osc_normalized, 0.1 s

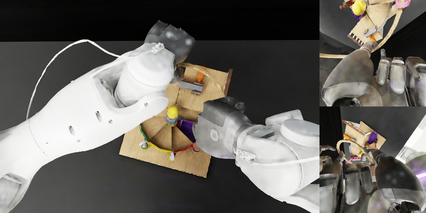R 367 -82 343, 36 -21 -91, -50 -87 0, 5, tips -43 -87 190, -41 -98 190, -26 -77 96, -8 -80 90, 10 -86 79. L 514 -8 279, 3 -9 -100, 100 -9 4, 22, tips -46 79 193, -44 109 193, -25 79 99, -6 81 93, 14 87 84. Camera 260 33 1030, 20 0 -98, 2 -100 0

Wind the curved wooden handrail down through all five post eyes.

[0.000, 0.000, 0.000, 0.000, 0.000, 0.000, 1.00, 0.000, 0.000, 0.000, 0.000, 0.000, 0.000, 0.000, 0.000, 0.000, 0.000, 0.000, 0.000, 0.000, 0.000, 0.000, -0.003, 0.002, 0.032, -0.001, 0.006, 0.000, 0.48, 0.000, 0.000, 0.000, 0.000, 0.000, 0.000, 0.000, 0.000, 0.000, 0.000, 0.000, 0.000, 0.000, 0.000, 0.000]
